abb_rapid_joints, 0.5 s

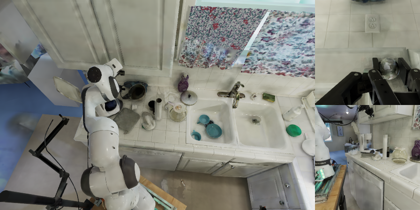R joints -9 -11 51 -106 -8 142 24, 506 461 708, 64 31 -71, -43 90 1, 32. Camera 5 -142 1517, 45 27 -85, 52 -85 0
MoveAbsJ [-9.3,-11.3,50.8,-106.1,-8.1,141.9,24.5], vmax, fine, tool0;
g_MoveTo 32.5;

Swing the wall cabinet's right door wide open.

MoveAbsJ [5.7,-23.6,33.4,-119.0,14.4,143.6,-2.0], vmax, fine, tool0;
g_MoveTo 0.0;
